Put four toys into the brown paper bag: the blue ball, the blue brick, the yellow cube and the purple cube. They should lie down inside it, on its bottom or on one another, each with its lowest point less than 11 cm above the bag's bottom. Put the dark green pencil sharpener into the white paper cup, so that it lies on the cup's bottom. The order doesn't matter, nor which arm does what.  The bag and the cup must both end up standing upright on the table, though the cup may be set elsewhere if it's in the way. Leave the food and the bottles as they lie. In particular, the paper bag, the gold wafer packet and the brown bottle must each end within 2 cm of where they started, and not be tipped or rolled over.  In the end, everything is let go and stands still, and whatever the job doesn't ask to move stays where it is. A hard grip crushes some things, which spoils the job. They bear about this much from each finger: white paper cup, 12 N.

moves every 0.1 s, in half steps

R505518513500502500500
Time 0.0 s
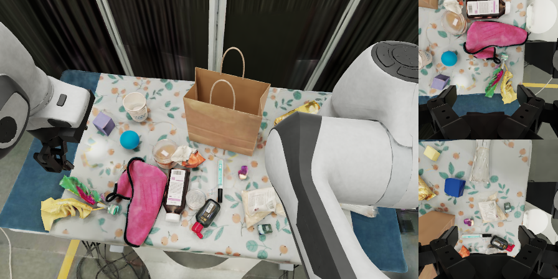C562 R554641308500600504492504400085e543559188 L433640320500600503488503401085e419560200

R513536527500504500500
R524574552498510500500
R536608571496514500500
R548638587494520501500
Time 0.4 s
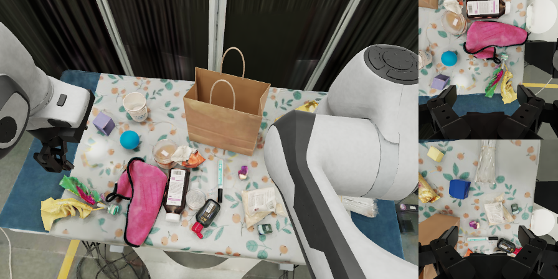C562 R556648315500600505489505401085e543556196 L433640320500600503488503401085e419560200

R553654597492524501500
R555660603492526501500
R555660605492528499500
R553648605492526499500
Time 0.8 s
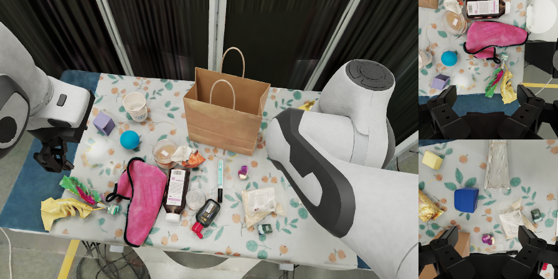C562 R562669327500600504477503403085e546551221 L433640320500600503488503401085e419560200

R551638603492524499500
R544622588494518499500
R538608576494516499500
R530588553496512498500
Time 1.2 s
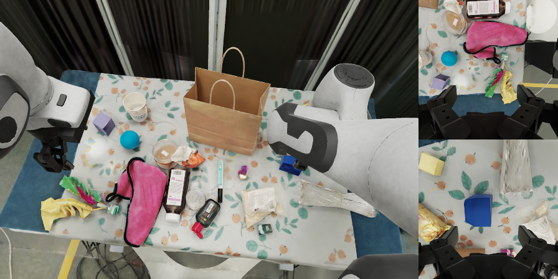C562 R567686338500600501469501405085e550553244 L433640320500600503488503401085e419560200

R522570536498508498500
R516544522
R512526515
R511512511
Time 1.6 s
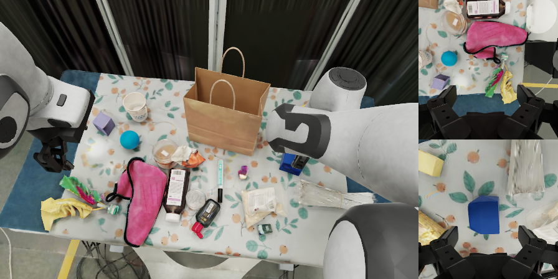C562 R568692341500600500467500405085e552556251 L433640320500600503488503401085e419560200

R511508507
R509508505
R508508503
R508508503
R508508503
R508508503
R508508503
R508508503
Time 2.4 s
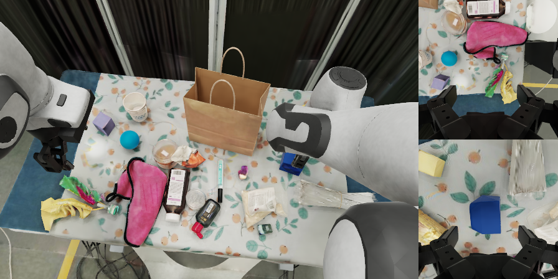C562 R568692341500600500467500406085e552556252 L433640320500600503488503401085e419560200

R508508503
R506508503
R502504502
hold
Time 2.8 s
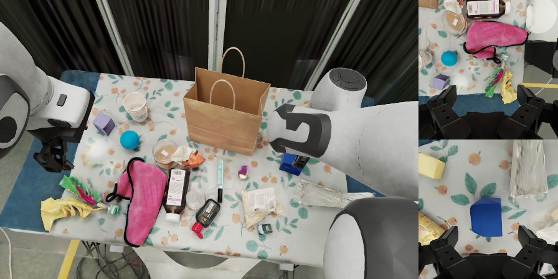C562 R569693341500600500466500406085e552556253 L433640320500600503488503401085e419560200

hold
hold
hold
R503516506500498500500 L496514517500494500489
R503534510500494500500 L489528533500486500489
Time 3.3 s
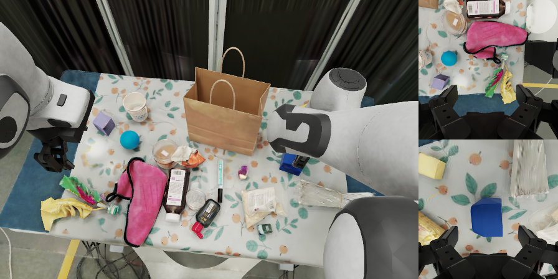C562 R569693342501600500466501406085e552557254 L433641321500600503488503401078e419559201

R503554510500494500500 L479556567500470500492
R503568510498492500500 L470580594498458498500
R503566508498492500500 L462600615496444498500
R503560508498494500500 L461610625494436499500
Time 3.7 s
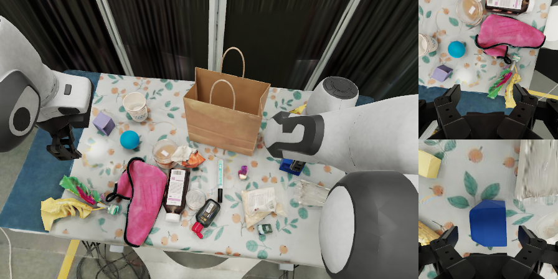C562 R570702342501600500467500406085e553559260 L429650331500600504509504400074e421555213

R501544506500494502500 L463610629494430499500
R501530506 L468608630494428499500
R500516504 L470604630496428498500
R500504504 L469604628496428498500
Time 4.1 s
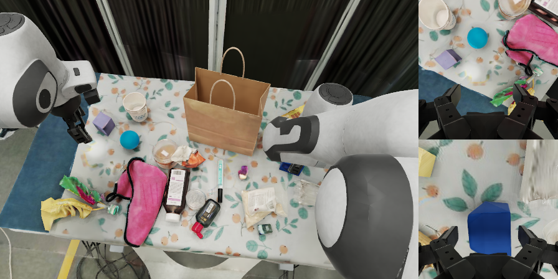C562 R570707343501600500468500405085e554562264 L423664347500600502543502410074e423551237

L469604628496428498500
R500498502 L468606630498430498500
R500500502500496502460 L467606628498434498500
R500500500500496502460 L469606624498440500500
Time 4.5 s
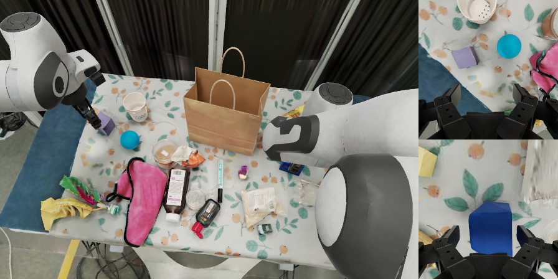C562 R570706343501600500468500405076e554562264 L419678363501600501571500430074e421555260

R500500500500496502460 L473600605498450500500
R500502500500496502460 L475592589498458502500
R500502500500496502460 L481576562498470502500
R500502498500496502460 L485562544500478502500
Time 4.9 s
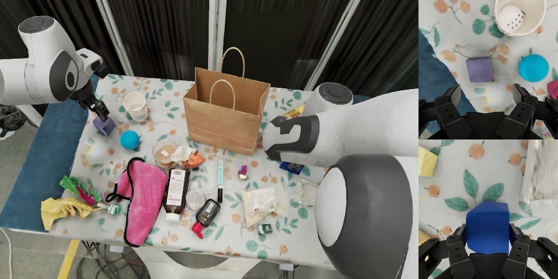C562 R570706343501600500468500405056e554562264 L416690374501600499584498445074e420561275

R500480498500496502460 L489540527502488502500
R500456498500496502460 L492522519502492504500
R494412501500484502490 L493512513
R490370501498470500490 L495506513
